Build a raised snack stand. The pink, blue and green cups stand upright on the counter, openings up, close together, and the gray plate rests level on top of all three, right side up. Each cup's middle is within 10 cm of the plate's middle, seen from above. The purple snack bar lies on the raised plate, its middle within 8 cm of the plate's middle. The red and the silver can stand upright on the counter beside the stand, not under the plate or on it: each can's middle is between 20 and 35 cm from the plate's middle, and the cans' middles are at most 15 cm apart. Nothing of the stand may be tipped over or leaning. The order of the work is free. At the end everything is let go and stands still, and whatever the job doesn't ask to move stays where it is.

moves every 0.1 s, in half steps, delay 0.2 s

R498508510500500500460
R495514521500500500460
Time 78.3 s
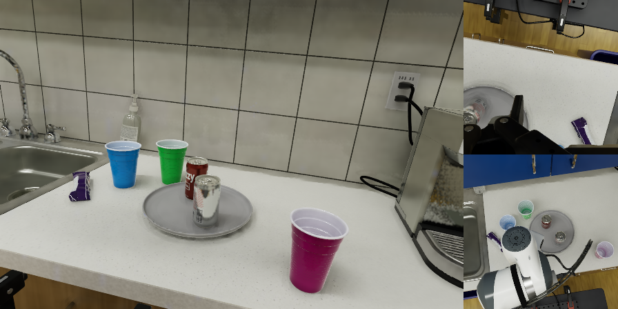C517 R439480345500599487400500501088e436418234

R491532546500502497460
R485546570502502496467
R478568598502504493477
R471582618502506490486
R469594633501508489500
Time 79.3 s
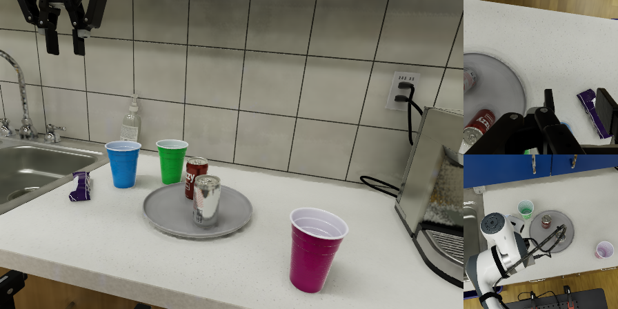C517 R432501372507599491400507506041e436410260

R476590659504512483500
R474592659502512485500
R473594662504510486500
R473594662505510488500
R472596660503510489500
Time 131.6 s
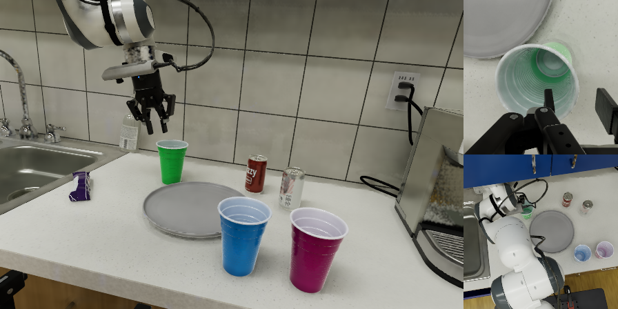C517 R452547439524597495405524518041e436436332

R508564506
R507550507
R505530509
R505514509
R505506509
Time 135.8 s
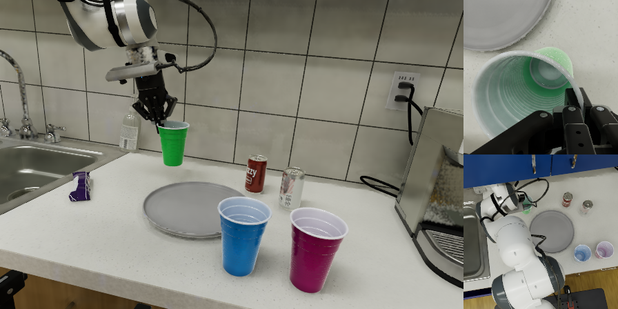C517 R454546442524597497405524520006e436437332

R500496482494498500494
R500496482494498500494
R498494483494498500494
R498494483
R498494486
R496494487
R498494489
R498494489
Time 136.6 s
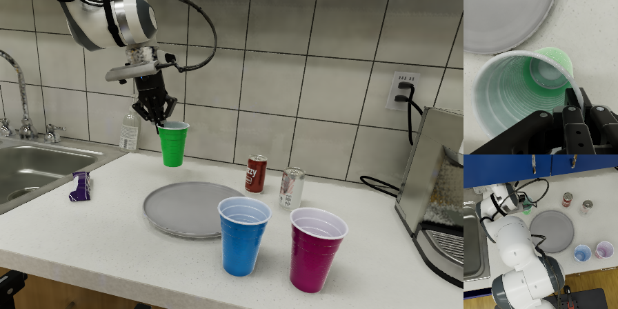C517 R454547441525597496405525520005e436437332

R499492490
R498492491
R498492491
R498492491
R498492491
R498492491
R498494491
R499494493
R500498494
R500500494
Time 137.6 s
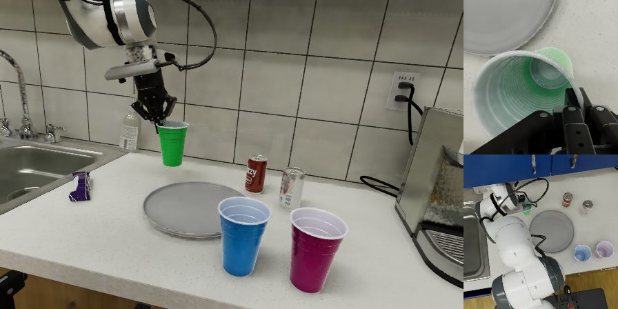C517 R454546440525597495405525519005e436436332

R500502494
R500502494
R500502494
R500502494
hold
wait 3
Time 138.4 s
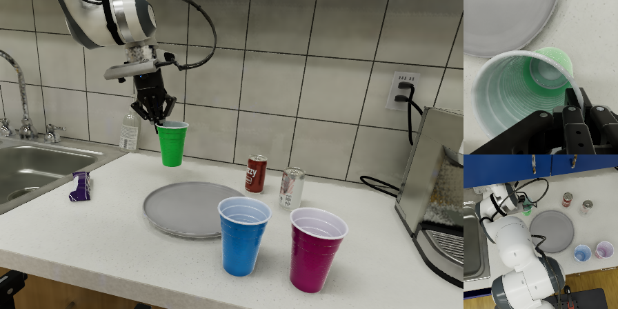C517 R454546439525597495405525518005e436436331

hold
R510500493
R519500485
R543502467
R563502451
R589504428
R608502411
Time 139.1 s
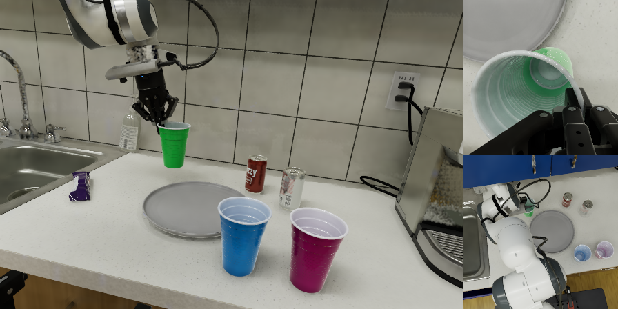C517 R458546435525597493405526518005e438433329

R619502396
R622500387
R619500384
R616500384
R615500385
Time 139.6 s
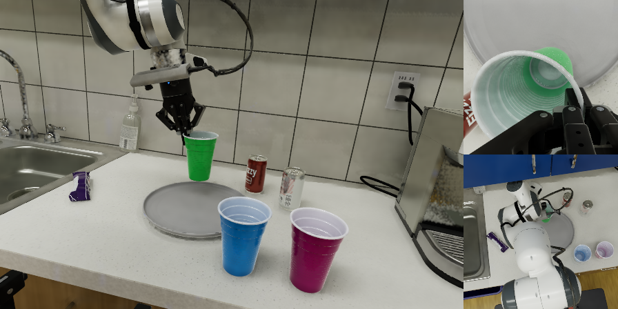C517 R478547419525597493405526519005e443426321

R615500388
R616498390
R619498393
R619500396
R620500397
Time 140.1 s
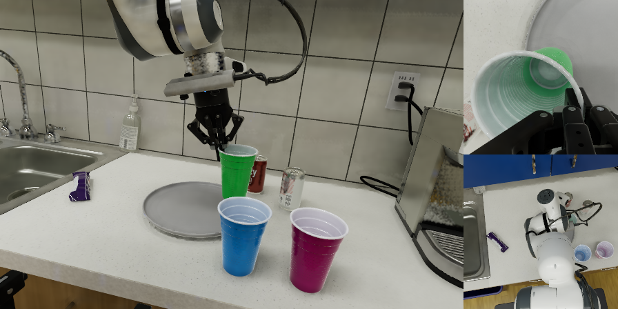C517 R502548397524597493405525519005e450420310

R598518417
R576536434
R543548464
R521556484
R513552499
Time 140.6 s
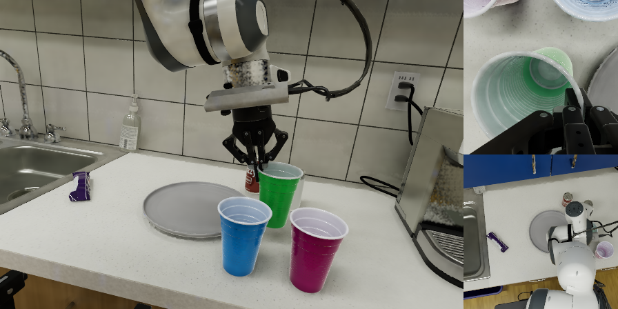C517 R520551378523597493405524519005e455417304

R514548506
R518532511
R521520511
R522510512
R521504514
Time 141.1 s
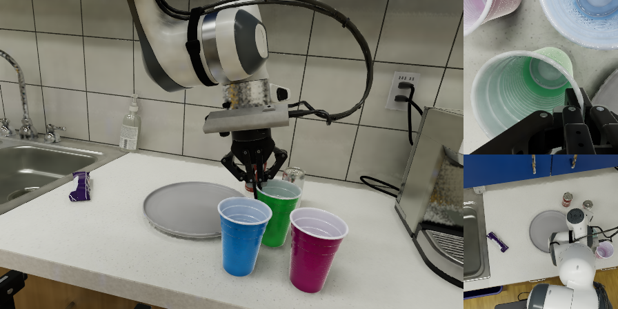C517 R520559375523597494404524518005e456419306

R521504514
R521504514
R522504512
R522504512
R522504512
R521504514
R521504514
R518504511
R518504511
R515504511
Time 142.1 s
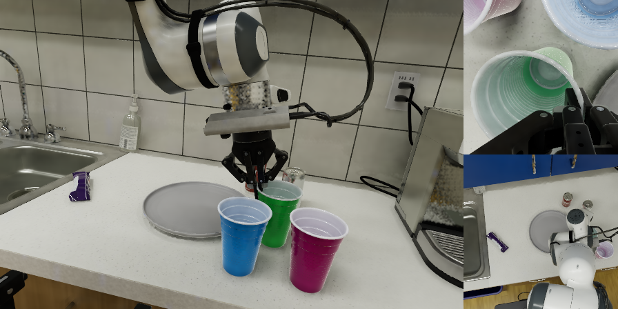C517 R520559375523597494405524518005e456419307

R515506511
R515506511
R515506511
R515504511
R515504511
R515504511
R514504509
R512502511
R512502511
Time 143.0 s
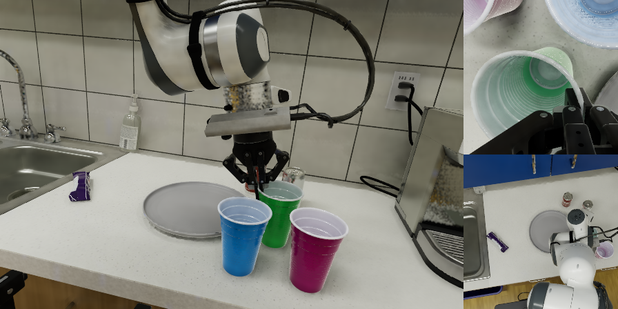C517 R521559375524597495405524518005e456419307

R512502511
R512502511
R512502511
R511502509
R507502507
R501502504
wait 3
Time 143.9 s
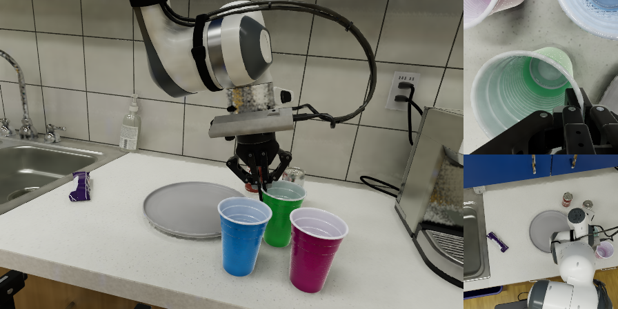C517 R523560376525597495405525518005e457420308

hold
hold
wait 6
R500498497500500500526
R500498497500500500526
R500498497500500500525
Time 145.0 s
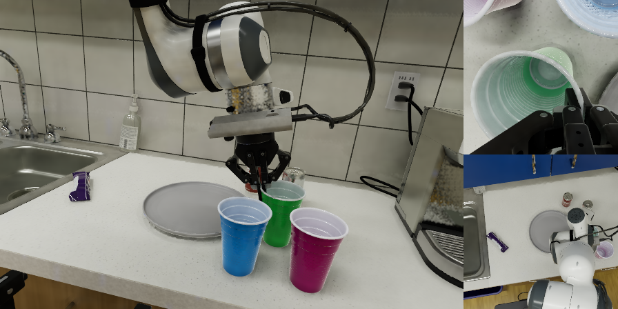C517 R522560377525597495405525518006e457420308

R500498497500500500515
R499486499500500500506
R496474498
R492442500
R487416498
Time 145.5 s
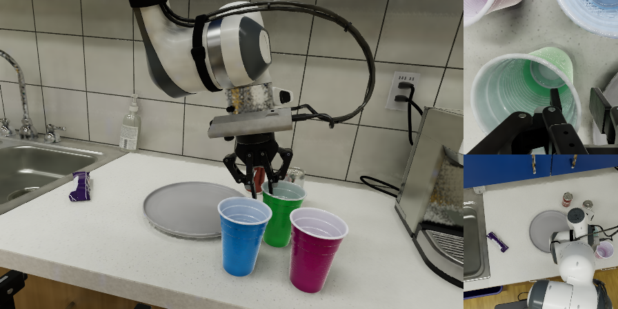C517 R523560377525597495405525518031e456420308

R451404509
R418402523497500497500
R378444538495500491500
R353486546495500488500
R343524547492502485500
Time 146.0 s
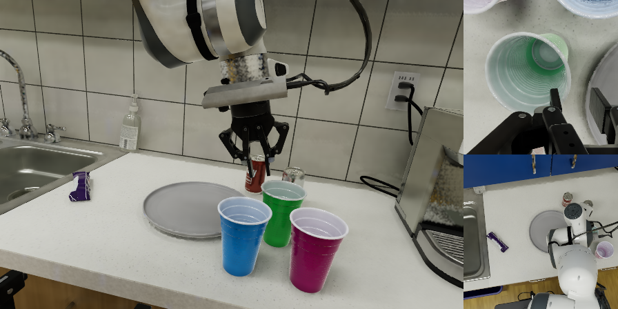C517 R517546381527596496405527518031e453416301

R346544547492502483500
R355550548491502481500
R361550552491502478500
R367548558490504477500
R368548566490504477500
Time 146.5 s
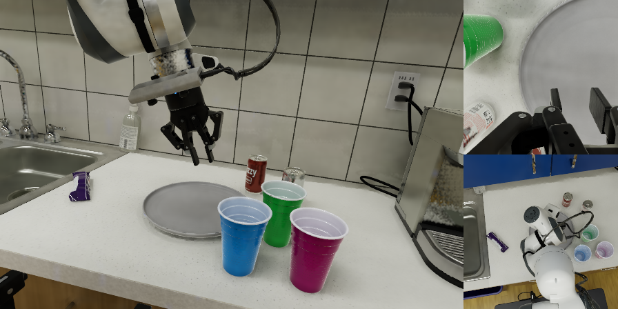C517 R484550392537593495409538517031e445416304

R370550571491504478500
R373554571491502478500
R404568560492502483500
R432580548492502485500
R472578531493502490500
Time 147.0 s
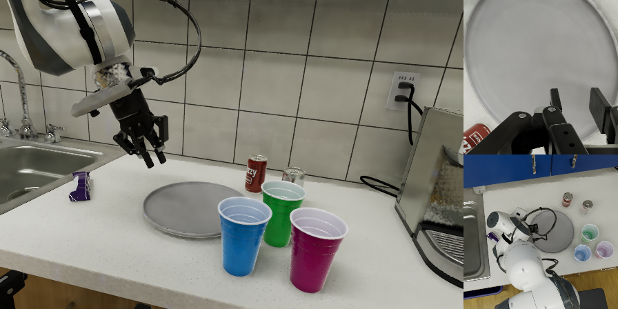C517 R460556401546588493413547516031e437422315

R499568520495502491500
R509544513496502493500
R508522509
R505508509
R504502507
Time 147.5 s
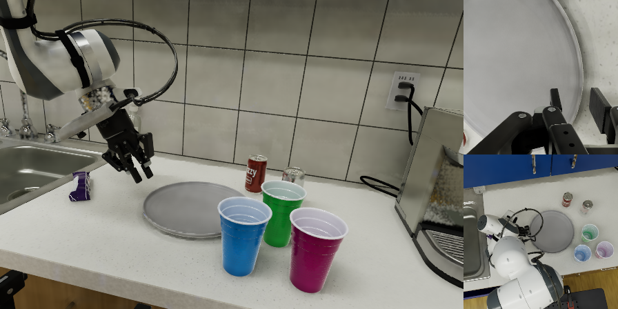C517 R454568405550586491416551516031e432430325

R504502504
R506504503
R504504502
R504504502
R504504502
R504504502
R504504502
R504504502
hold
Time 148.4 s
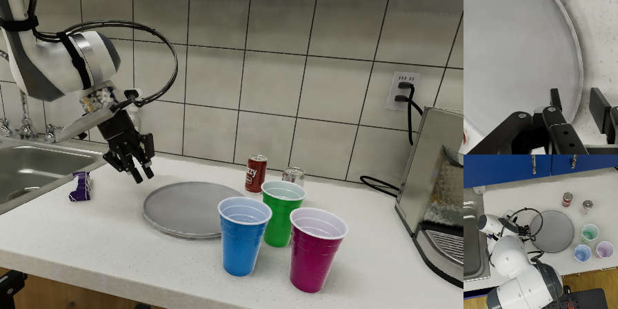C517 R454568406551586491416552516031e432431326

hold
hold
hold
hold
hold
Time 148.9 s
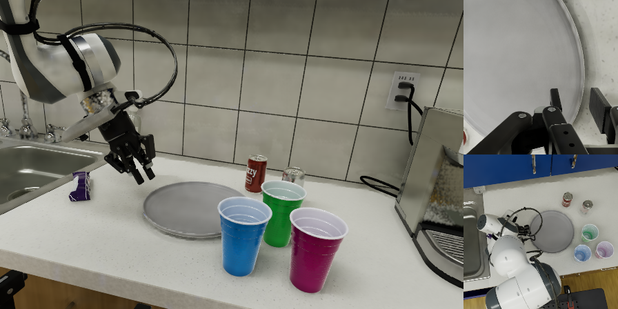C517 R454569407552585491417553516031e431431327

hold
R501512499
R504524499
R509542498
R511556501
R510556505
R507550507
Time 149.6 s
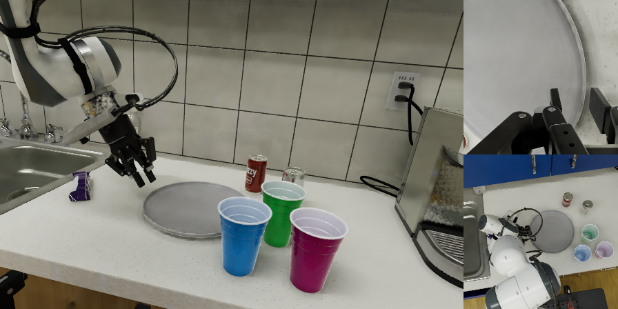C517 R455571405552584489417553515031e431433328

R507538510504500502493
R505528512506500503493
R505520512506500503490
R504518510506500503495
R502518509506500503493
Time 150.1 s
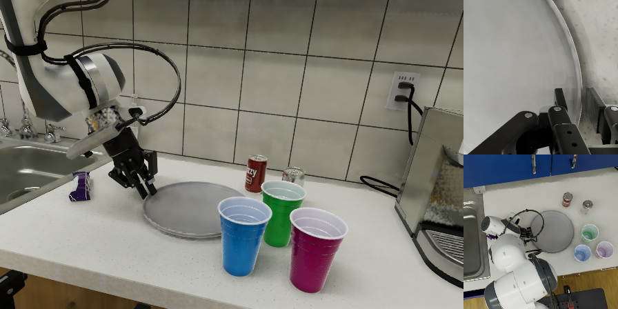C517 R457578405552584488417554514023e430436331

R502518509506500503500
R502518509506500503500
R502518509507500502500
R502516509507500502500
R502512509507500502500
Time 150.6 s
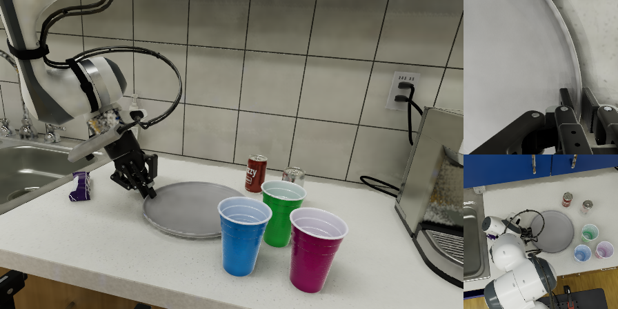C517 R457580405552584488417554514015e430437332

R501512507506500503500
R501512507506500503500
R500512508506500503500
R500512508506500503500
R500512508506500503500
R500512508506500503500
R500512506506500503500
R500512506
R499510501
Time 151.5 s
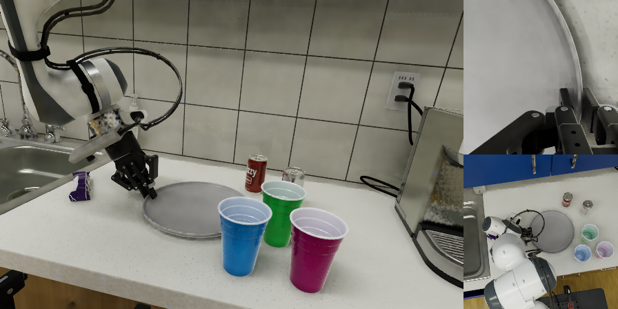C517 R458580406552584488417554515015e430438332

R499510499
R499510499
R499510499
R499510499
R499510499
R497510497
R497510497
R497510497
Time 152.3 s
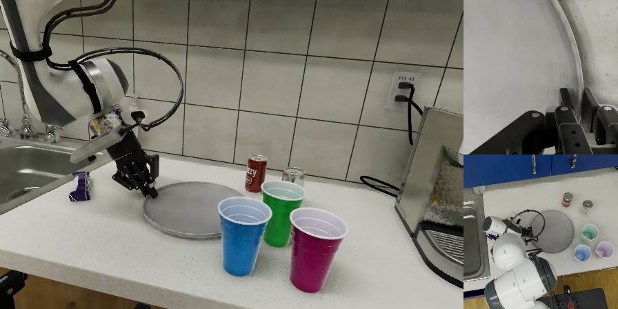C517 R458580406552585490417553516015e430438332

R497510497500500503484
R497510497500500503484
R497510494500500503486
R497510494500500503486
R497508494500500503486
R497508494
R496502496499500499490
R496494496499500496490
R496480496497500484490
R496464496494500476490
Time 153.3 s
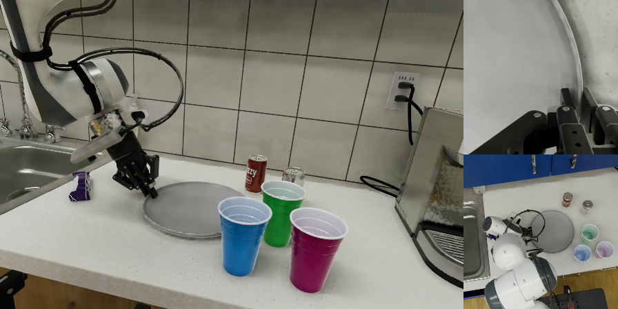C517 R458580407552585490417553516013e430438332

R493448495493502463490
R492436500492502456490
R493430501491502449489
R496428504490502447490
R500428506493502450490
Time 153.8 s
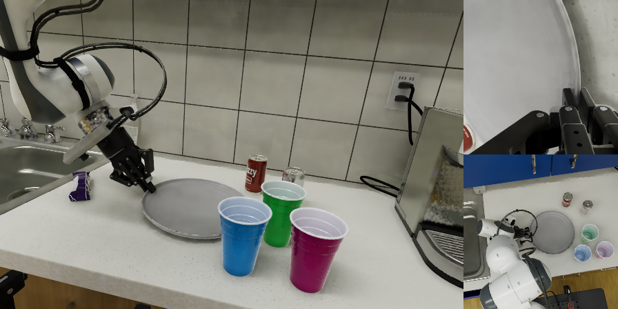C517 R457575405565575487426566513009e426439332

R502428509494502454491
R507436507495502464491
R507440507496502471491
R507452505495502480491
R507460502498502486491
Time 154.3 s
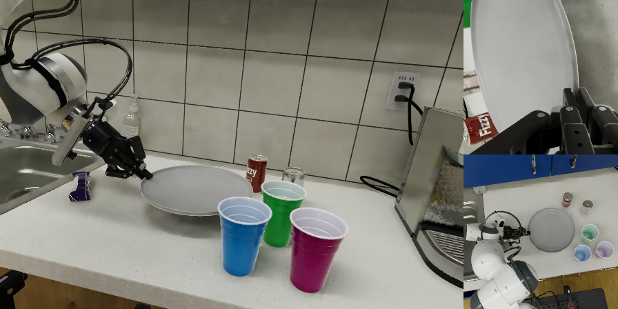C517 R456567406581556485445583510009e417443333

R506466500498502489491
R504470499498502491491
R501470499498502491491
R500470497498502491491
R500470497498500491491
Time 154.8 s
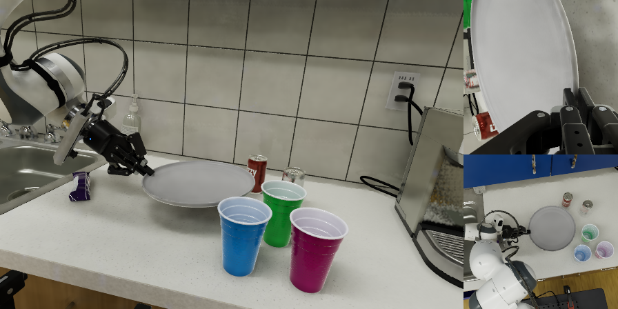C517 R457565406584553484448585510009e416443333

R500470497498500491491
R500470497498502491491
R502470496498502491491
R502470496498502491491
R500472497499502493491
R500472497499502493491
R498462491497502494491
R497452484497502494491
R494428470497502494491
R491404454
R495378426499502499491
R502360401
R530372376498500504491
R555390358
R587422354500500506491
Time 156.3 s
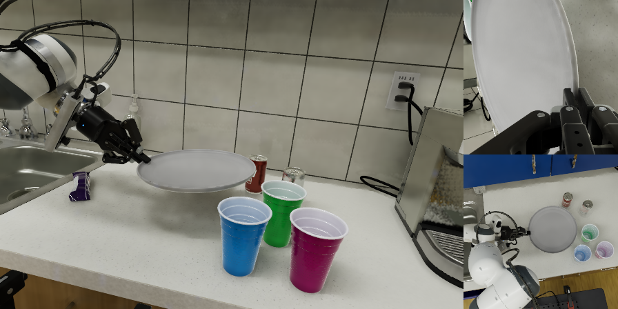C517 R456552399584552484449585510009e419434325

R605448357501500507491
R616466368501498510491
R621474377502498511491
R619476390502498511491
R614476397502500511491
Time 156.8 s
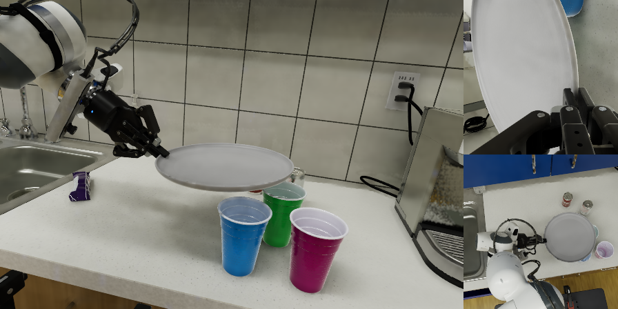C517 R473544381583553484448585510009e428421311

R591490415502500509491
R570506431501498507491
R538516452
R519520467
R507518481
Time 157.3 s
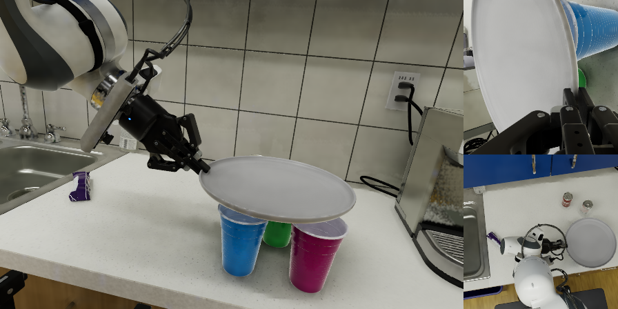C517 R494545366581557484444582510009e438415302

R503518489
R505512493
R505504493
R506496495
R506494495
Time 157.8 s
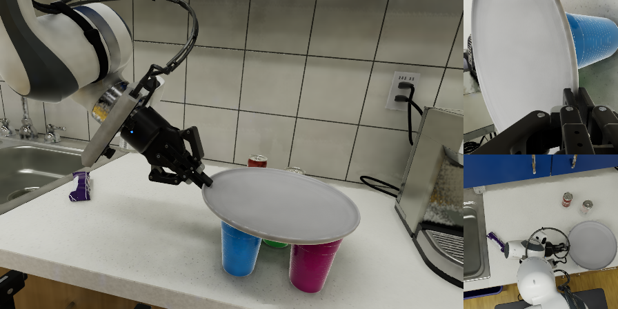C517 R495550364580558485443582510009e439415303

R504492496
R504492496
R504492496
R504492496
R504492496
R504492496
R504492496
R504492496
R502494496
R500494497
R499494499
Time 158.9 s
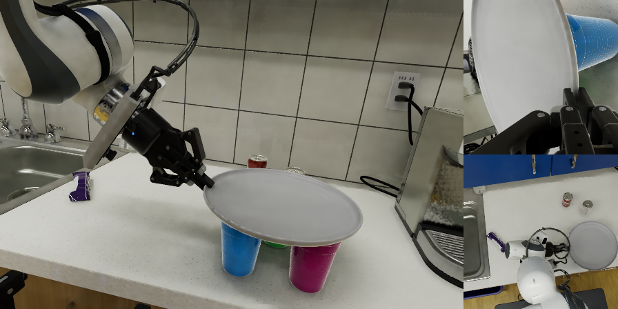C517 R496550363580557484444582511009e439416303

R499494499
R499494499
R499494499
R499494499
R499494499
R499494499
R500494497
R499496496
R499498496
R500498494
R500498497499500499521
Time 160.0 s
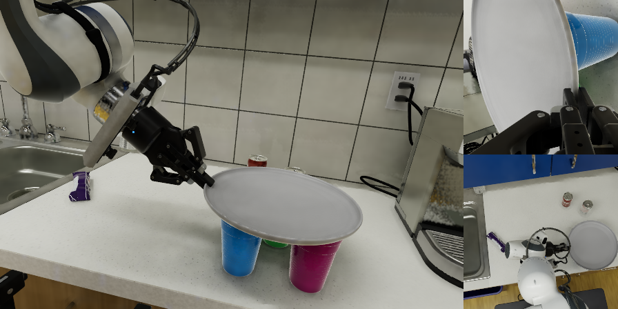C517 R496549364580558485443582511009e439415303

R500498497499500499521
R500498497499500499520
R499500496499500499512
R486496499
R472494501
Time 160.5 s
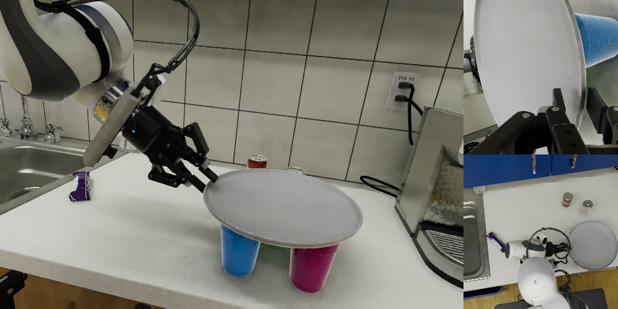C517 R496549364581557485444582511028e439415302

R440486511500500503500
R410480520498498504500
R376486539495492518540
R354496556493484528540
R346512574489476542537
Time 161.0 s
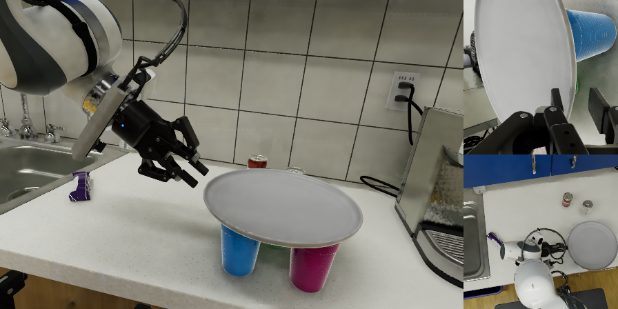C517 R489547366580558487443581510031e438414300

R344526587489470553528
R345536594488466562519
R347540596487462566510
R346542598488458567500
R345546600487458569500
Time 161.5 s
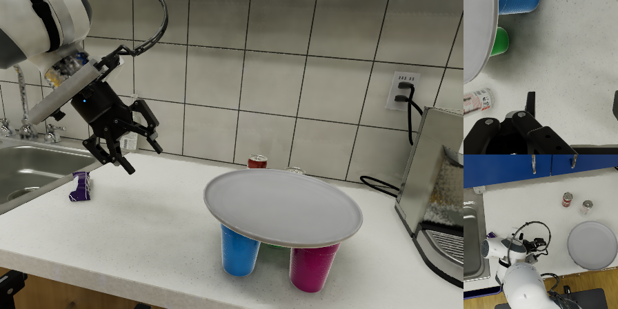C517 R461548380563578497422562493069e436414298

R348550603487458566500
R346554607488458565500
R346558610490462558500
R347562611490466552500
R365572601492474542500
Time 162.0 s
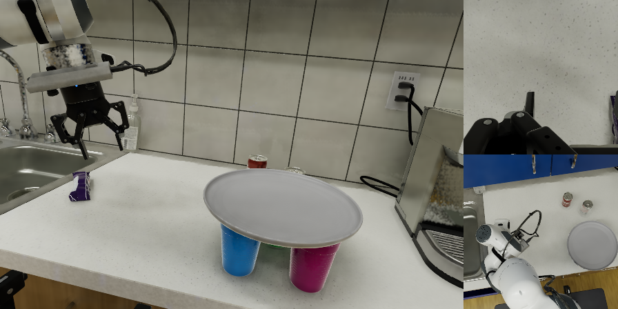C517 R433552395524597502409523466070e434416303

R381580592494480532500
R419584568495490521500
R444582548496496514500
R466566534498500510500
R476546524500502508500
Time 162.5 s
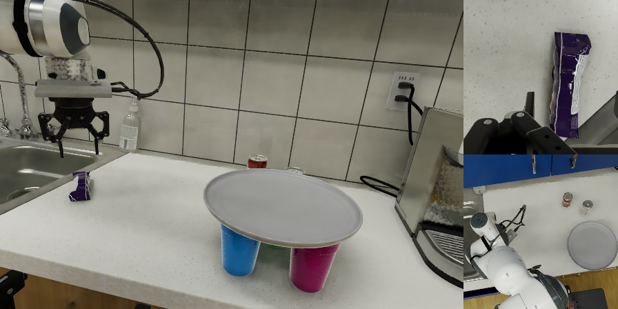C517 R413559409504600500413503451070e431423316

R481530517498504507500
R481522515500504506500
R480520513500504506500
R480522510498504507500
R480522507498504507500
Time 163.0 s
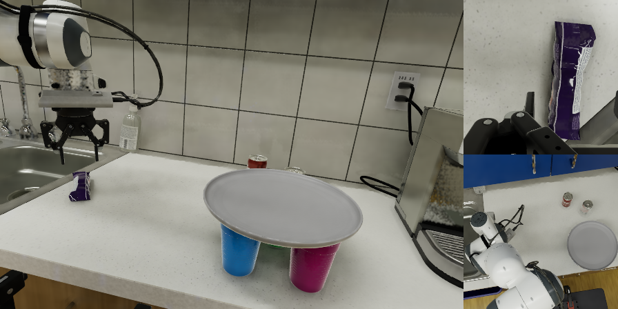C517 R412564411503600500413503450070e430426320

R480522507498504507500
R480522507498504507500
R480522507498504507500
R481522509498504507500
R485522508
R491518508
R494514508
R495510507
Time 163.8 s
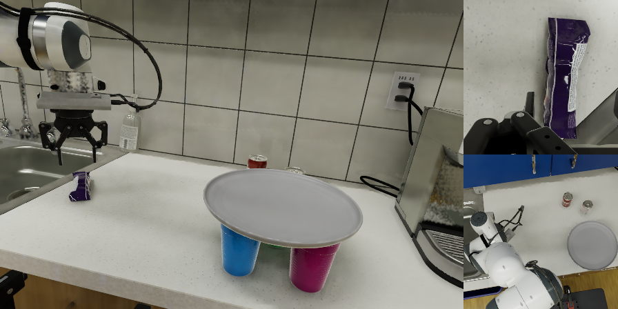C517 R410565411501600499413500451070e430427321

R494508505
R494508505
R494508505
R494508505
R494508505
R494508505
R496508504
R497506503
hold
